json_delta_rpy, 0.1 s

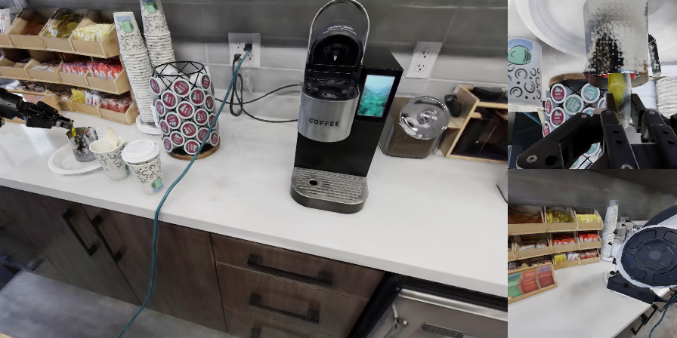R 569 184 127, 52 -62 -59, 77 64 0, 20. Camera 78 -567 478, 76 24 -61, 29 -96 0

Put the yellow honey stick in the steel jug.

{"arm": {"position": {"x": -0.4, "y": -0.3, "z": -0.2}, "grip": 0.00}}
